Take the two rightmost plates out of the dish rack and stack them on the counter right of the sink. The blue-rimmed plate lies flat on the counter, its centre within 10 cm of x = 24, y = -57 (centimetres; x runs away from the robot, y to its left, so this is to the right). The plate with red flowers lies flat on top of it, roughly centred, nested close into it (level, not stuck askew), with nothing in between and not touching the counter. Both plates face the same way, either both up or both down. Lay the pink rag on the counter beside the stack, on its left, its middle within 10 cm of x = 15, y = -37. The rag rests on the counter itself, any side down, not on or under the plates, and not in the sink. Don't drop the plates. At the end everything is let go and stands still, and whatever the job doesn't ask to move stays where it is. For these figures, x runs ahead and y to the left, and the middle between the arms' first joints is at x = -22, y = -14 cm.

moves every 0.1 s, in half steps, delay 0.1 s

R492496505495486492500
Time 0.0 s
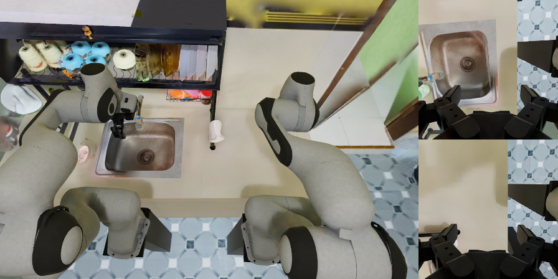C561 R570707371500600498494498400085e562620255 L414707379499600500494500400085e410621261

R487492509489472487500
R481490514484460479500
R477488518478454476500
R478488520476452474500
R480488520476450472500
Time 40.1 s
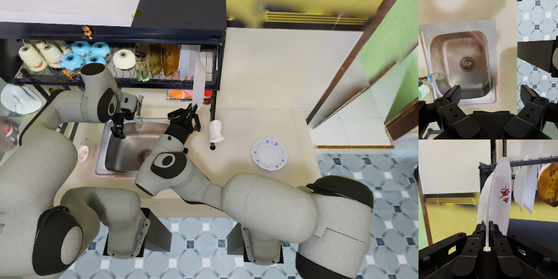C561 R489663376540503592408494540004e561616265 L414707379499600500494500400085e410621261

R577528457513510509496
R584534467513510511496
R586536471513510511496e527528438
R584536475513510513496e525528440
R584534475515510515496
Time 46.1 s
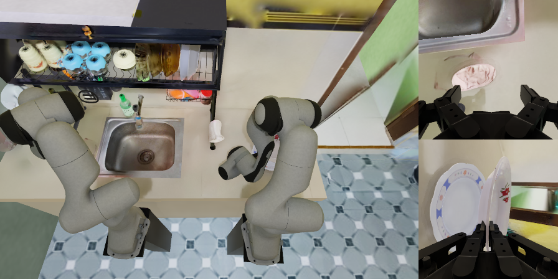C561 R582795392572546552536411528004e565649359 L312792395499600499488499401085e376644352

R501534490 L470520525
R501530490 L474518522
R501526492 L476518522
R499524492502496502496 L476516522
R499524492 L476516522
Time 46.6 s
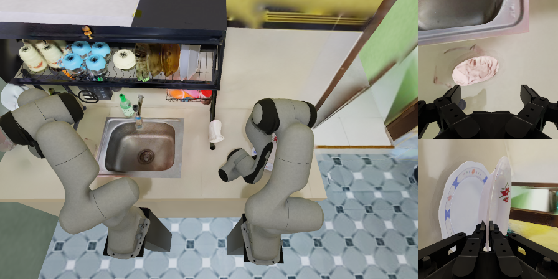C561 R582800392572545552536411528004e565655362 L308794397499600499488499401085e374648353

R499524490 L478516522502504496500
R501524488 L478516520
R501518490 L481514518
R499512490 L485512515
R499506490 L491510515
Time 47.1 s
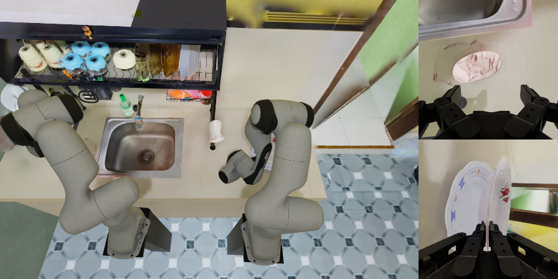C561 R582803392572545553535411528004e564658364 L305796398499600499488498401085e372650354

R499502490 L493508513
R499500490 L495508512
R499500490 L495506510
R499500490 L497504506
R499498490 L498502504
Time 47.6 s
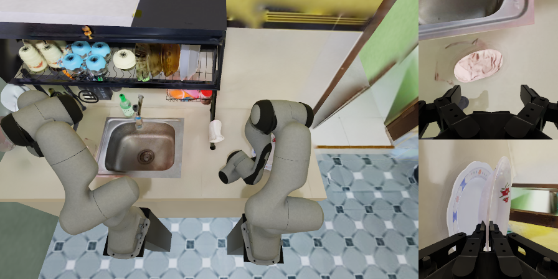C561 R582804392572545553536411528004e565659364 L304797399500600499487499401085e371652354

R499498492
R500496496
R500496500
R500496502
R500496502
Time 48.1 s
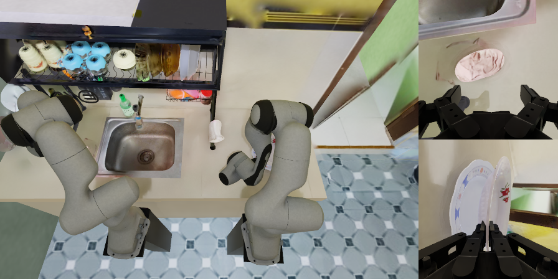C561 R582804390571546554536411528004e564659364 L304797400500600500487500401085e371652354

R500496502
R502510502
R502522502
R504530502498500500496
R504540502
R502540502
R500540502
R498536502
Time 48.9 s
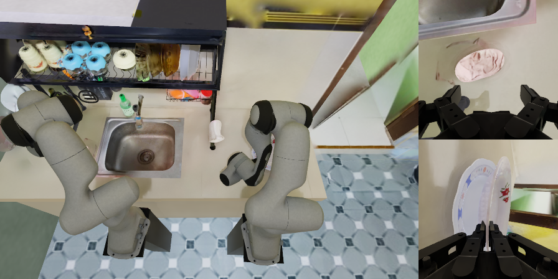C561 R583807390571546554536411529004e565662365 L304797400500600500487500401085e371652354

R498534502
R498528502
R498522502
R500518502500500500523
R500514504500500500523
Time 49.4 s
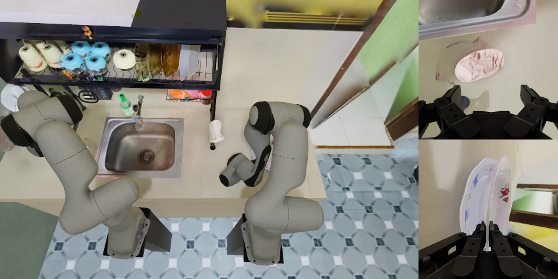C561 R582810391571546554536411529006e564665367 L304797400500600500487500401085e371652354

R500514502500500500521
R498512500498500500513
R498512496
R498508496
R500504498
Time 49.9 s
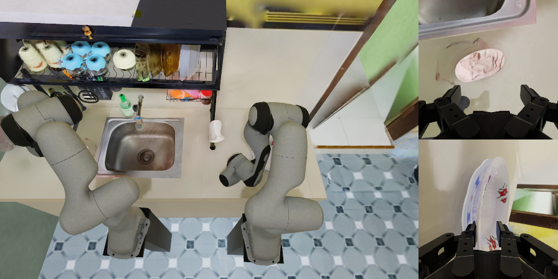C561 R582812391571545554535411529028e564666367 L304797400500600500487500401085e371652354

hold
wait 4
R492498495 L502504502500484502500
R485496487 L502510504500468502500
R476496482 L502514504500454502500
R472494476 L501520506498446502500
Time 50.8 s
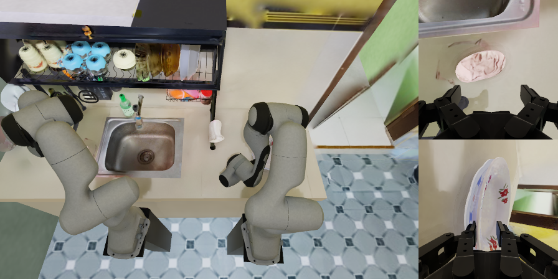C561 R582812391570546554535411529028e563666367 L305797400501600501497501400085e371652355

R463492467 L497524506498444502500
R456490460 L494528504496442502500
R458476455500506500508 L492532505496442502500
R460462455502506500508 L491534507496442504500
R471444462502506500517 L491534511496442504500
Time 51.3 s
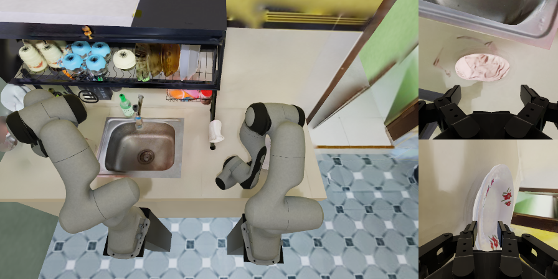C561 R575811387569546555535411530036e561665367 L307799400502600501531500405085e374653357

R481428469502506500512 L487534513496442504500
R488414477500506500521 L487536513496442504500
R492406479500506500513e492406455 L485536513496442504500
R496426480500506500512e493424460 L485536513496442504500
R498450480498506500500 L485536513496442502500
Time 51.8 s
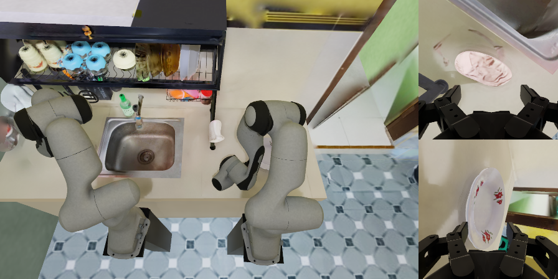C561 R572800385570545556535410527060e559658364 L308802401501600501562500421085e376656360

R498472480494506501500 L485536513498442502500
R496488480494506501500 L487536513498442502500
R496494480492506503500 L487534511496442502500
R494494480492504503500 L487534511496442502500
R495494486494504501500 L487534513496442502500
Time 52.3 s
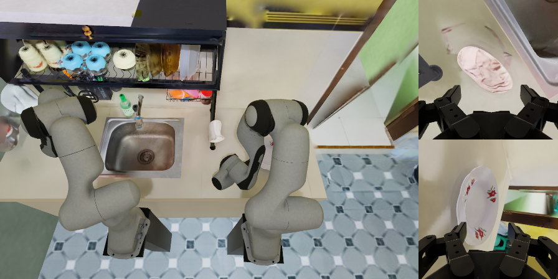C561 R572797384570545555535410527060e558654361 L309806402502600501583499444085e377660363

R497492492 L487536513496442502500
R500494498 L487536513496442502500
R500498500 L487536511496442502500
L487536511496442504500
L487536511496442502500
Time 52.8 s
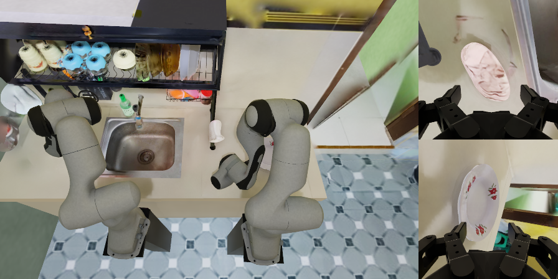C561 R571796383571546553536411529060e558652360 L310809404502600501597499477085e379663366

L489536511496442502500
L487536511496442502500
L487536511496442502500
L487536511494442502500
L487532509494460502500
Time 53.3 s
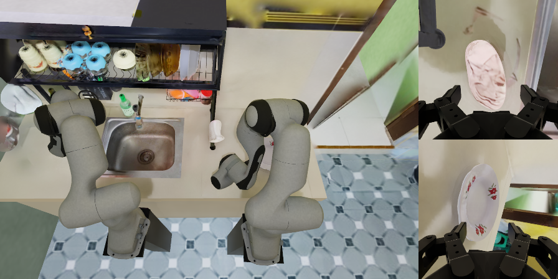C561 R571796383571546553536411529060e558652360 L311812405502600501599498515085e381667368

L485526507496476504500
L485522507496486504500
L484518505496492504500
L482516504496494504500
L484516503496494504500
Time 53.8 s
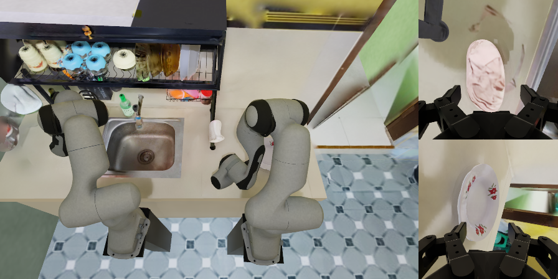C561 R571796383571546553536411529060e558652360 L310814406501600501597499524085e382669369

L486516503
L492512503
L496508500
hold
hold
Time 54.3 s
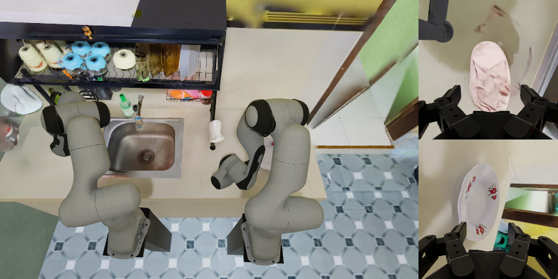C561 R571796382571546553536411529060e558652360 L309816406499600499597501526085e383672370

L500496498
L502496500
L502496500
L502496500
L502496500
L502496500
L502496500
L502496500
L502496500
L502496500
L502496500
L502496498
hold
L502498498
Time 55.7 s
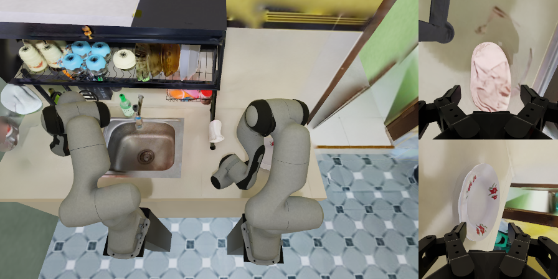C561 R572797383571546553536411529060e558652361 L308816406500600500597501526085e383672370

L502500496
L502500496
L502512496
L502526496
L502538498
L500548500
L496550502
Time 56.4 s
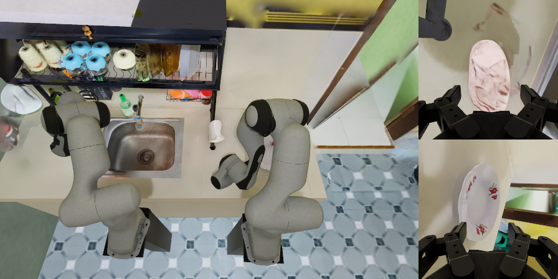C561 R572797383571546553536411529060e558652361 L310817405501600499596499526085e382673371

L491552507
L485550511
L483552513
L483550513504502504500
L483546513504502504500
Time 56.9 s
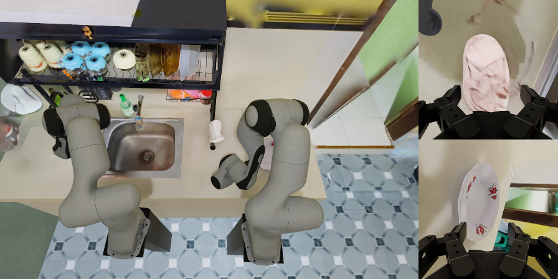C561 R572796383571546553536411529060e558652361 L311822404502600498596499526085e381676371

L483540513504502506500
L483536513504502506500
L483536513504502506500
L485536513504502506488
L485536511504502506488
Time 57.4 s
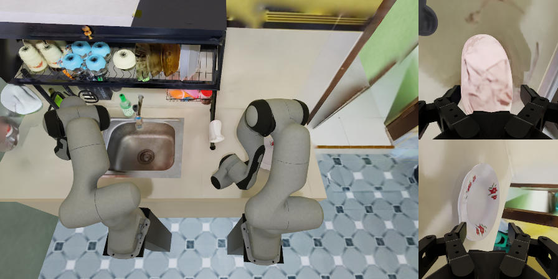C561 R572797383571546553536411529060e558652361 L310826405502600498597499526082e380679371

L485538511504500504483
L485534511504500504492
L485530511504500504460
L491530513504502504460
L495526512502502504460e494532502
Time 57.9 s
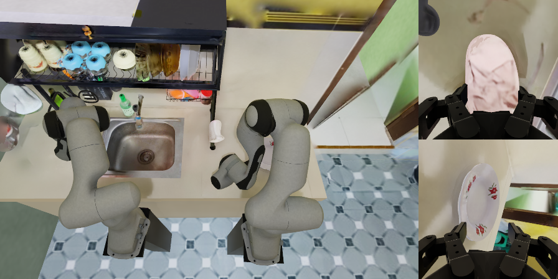C561 R572797383571546553536411529060e558652361 L309826405501600499596499527053e379680371

L497530508502502504460
L497532506502502504460e494540504
L495532508502502504460
L493528509e492538503
L491528509e492538503
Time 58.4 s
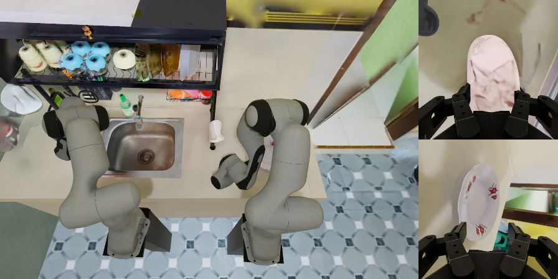C561 R572797383571546553536411529060e558652361 L310826404502600499596498527053e379679371

L491528509e492538503
L493528509e492538503
L493528509e494538502
L493530509e492538503
L491530509e492538503
L491530509
L500500500500500500490
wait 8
R504456496501510512500 L510456497500502500490
R505410492502522524500 L521412492500506500490
R513368487501534534500 L561392489502522500490
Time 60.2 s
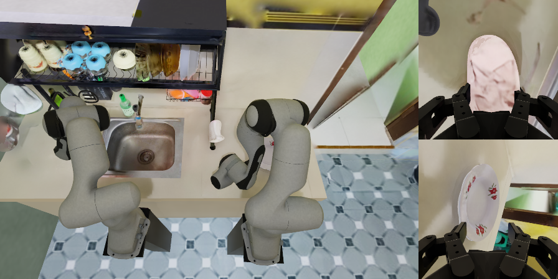C561 R571795382571548552539412527060e560647356 L310823404502600498597499526053e381676371

R521336484501540540500 L599388486502538498490
R523362486500528528500 L591418482502534498490
R525380484502522522500 L585446479500532500490
R522404476502520520500 L572468478500534502490
R520416472498522524500 L571478480500536504490
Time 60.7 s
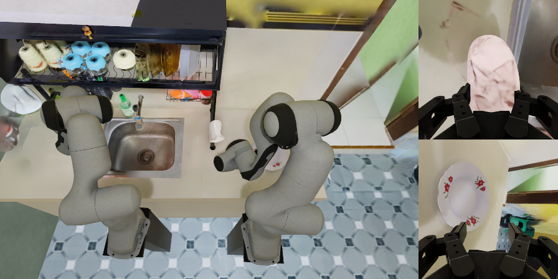C561 R574774382571559539558420516060e564626335 L325809404503600498600497509053e390661369

R522416476498522526500 L573482484502540504490
R527414482500524526500 L575480490502540504490
R531410483502524526500 L576476492502540502490
R533412483504524526500 L576474494502540502490
R535416485504524528500 L574474494502540502490
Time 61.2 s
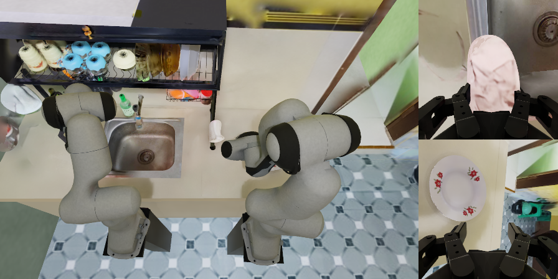C561 R579762380567569526571429506060e561616313 L339807401503600498599497488053e395654367

R539418485505524530506 L574474494502540504490
R539422487507524532506 L574476494502540504490
R539424489507524532506 L574476494504540504490e512458473
R539426491509524531500 L574478492504540504490e510458473
R540428493509524531500 L572478492504540504490
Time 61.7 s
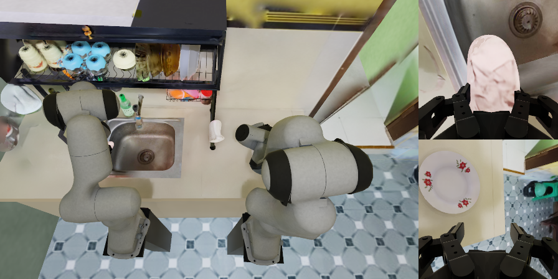C561 R588749377560579514580441493068e557613293 L354805400502600497595497468053e400648364

R536430495511524533500 L572478492504538504490
R532432497511524533500 L572478492504538504490
R528432500513522533500 L574478494504538504490
R528432500513522531506 L574480494504538502490
R530432499511522529506 L572482494504536502490
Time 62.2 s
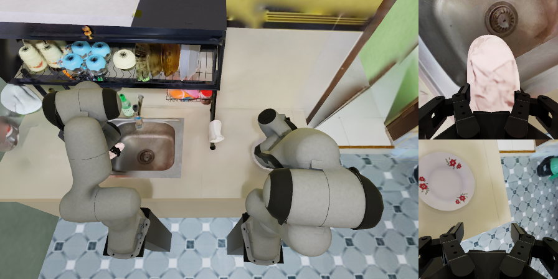C561 R598739375546588506587456476070e557613280 L368803398502600497586497449053e404644361

R532428501509524529505e524512432 L570482494504536504490
R532428503509524529500e527510442 L570484494504536504490
R533426507509524529500 L572484492504534504490
R533428507509524529500 L572486494504534504490
R533428507509524529505 L572486494504534504490
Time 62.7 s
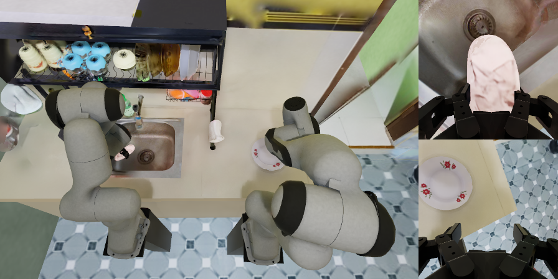C561 R607729373533594500586470459075e560614272 L383802395502600497576496435053e409641359

R535428509509524531505 L570486494504534504490
R535428509509524531505 L570488494504532504490
R535426511509524531500 L572488494506532503490
R535426511511524529500 L572488494506532503490
R537428511511524529500 L572488494506532501490
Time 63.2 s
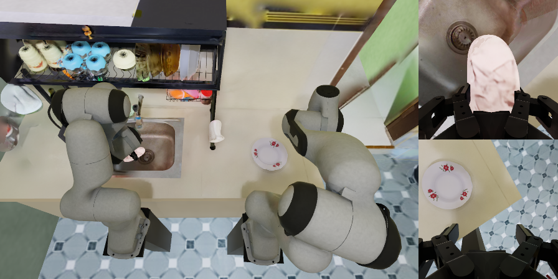C561 R614719372518598497582483445082e562615270 L395802392501600497566497425053e413639358

R539428513509526529500 L572488494506532501490
R541430513509526531500 L570488496506532501490
R529448516508518523500 L578488495506536501490
R520466518507508515500 L586488495506538501490
R506482520507502509500 L592488494506538501490
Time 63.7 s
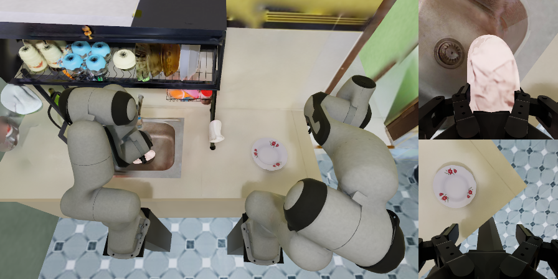C561 R621709371503600498574496433082e564615270 L410802389501600496552496415053e419638357

R500488518506500505500 L570488500506530501490
R497488516506500505500 L562490501506528501490
R497486516506500505500 L560490501508528501490
R499486514506500503500 L572490500508532501490
R501490510 L586490497506534501490
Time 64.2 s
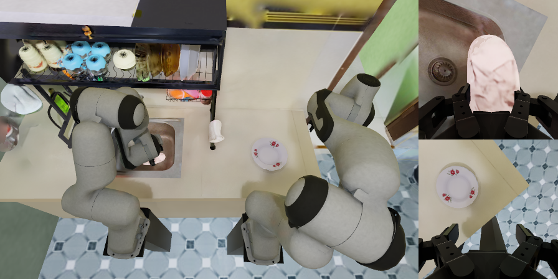C561 R622708372501600499573499432082e565615271 L424802386501600497537497407053e426638355

R501496506 L596490494506538501490
L574490500506530501490
L572490500506528501490
L572490502508528501490
L582490501508530499490
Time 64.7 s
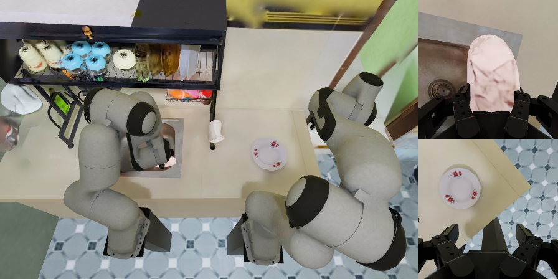C561 R622707373500600500573500432082e565615271 L439802382500600497519497402053e436638352

L569490504506524499490
L575492506506524499490
L581494505506526499490
L593494504506528499490
L579496505504520500490
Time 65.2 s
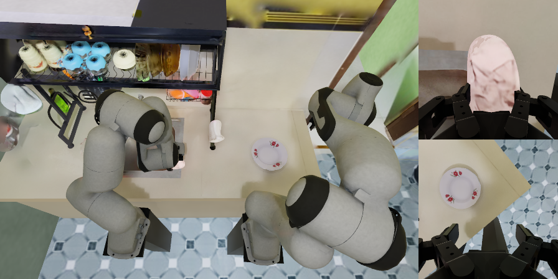C561 R622707373500600500573500432082e565615271 L454801379499600499501499400053e445638347

L575498506504518500490
L573500506502516498490e533506481
L577504506502516498490
L581506505502516498490
L585508507502514500490
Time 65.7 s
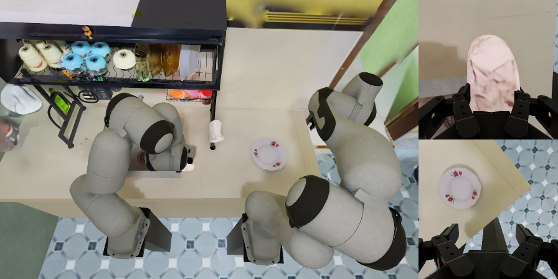C561 R622707373500600500573500432082e565615271 L467801377500600499489499401053e453638341

L587512505502514500490
L595516506502512500490
L601520506502512500490
L605522507502512502490
L581522511502508502490
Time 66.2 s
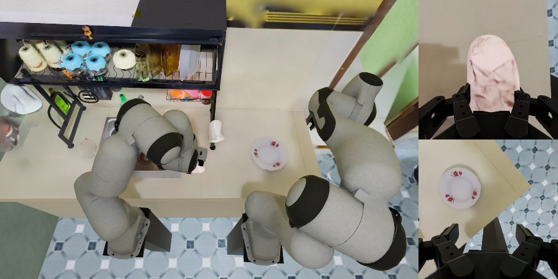C561 R622707373500600500573500432082e565615271 L483801375500600499481499402053e460640335

L581524513504506502490e543534490
L585526513
L593526512
L577522514
L585524513
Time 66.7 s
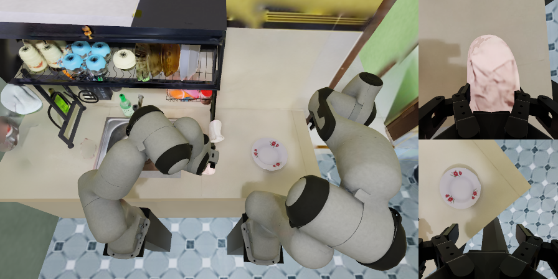C561 R622707373500600500573500432082e565615271 L497803374500600499479499402053e467644331

L589526513
L599528512
L583526513
L579528513
L576530516
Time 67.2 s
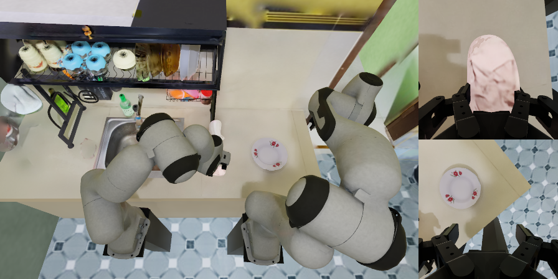C561 R622707373500600500573500432082e565615271 L511805373500600499479499402053e473648327

L580532519
L584534521
L586540525
L587544527
L585548529
